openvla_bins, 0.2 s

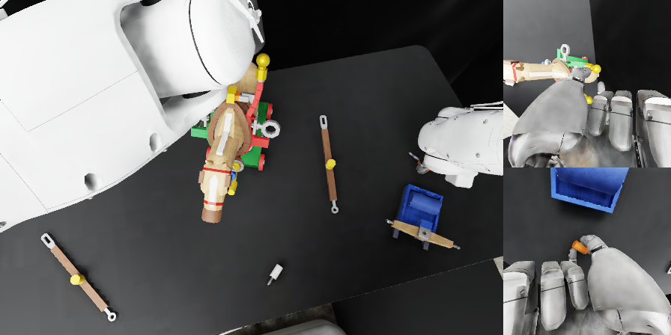R 410 -2 760, 6 63 77, -76 53 -37, 22, tips -39 -85 193, -36 -114 193, -18 -80 94, 2 -81 88, 23 -81 82. L -56 -172 473, -47 -16 87, 68 -70 23, 31, tips -41 80 195, -40 119 195, -17 77 97, 3 78 91, 24 78 85. Camera 727, 0 -34 -94

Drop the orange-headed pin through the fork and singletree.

127 127 129 128 128 127 57 128 128 128 128 128 128 128 128 128 128 128 128 128 128 128 128 128 128 128 128 128 88 128 128 128 128 128 128 128 128 128 128 128 128 128 128 128
